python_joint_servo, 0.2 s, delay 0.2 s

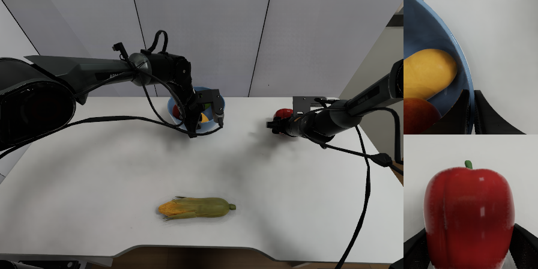R joints 4 121 -52 25 -23 -16, 463 -299 33, 70 -8 -71, -11 -99 1, 67. L joints -35 129 -101 -5 52 53, 407 11 92, 17 -20 -97, -98 -10 -15, 4. Camera -1 -20 523, 65 3 -76, 2 -100 -2
right.servo_j([0.062, 2.118, -0.903, 0.436, -0.397, -0.278])
right.gripper.move(0.067)
left.servo_j([-0.619, 2.243, -1.757, -0.093, 0.911, 0.922])
left.gripper.move(0.004)

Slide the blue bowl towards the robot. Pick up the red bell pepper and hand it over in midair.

right.servo_j([0.054, 2.118, -0.902, 0.426, -0.396, -0.273])
right.gripper.move(0.026)
left.servo_j([-0.620, 2.250, -1.755, -0.104, 0.908, 0.927])
left.gripper.move(0.000)
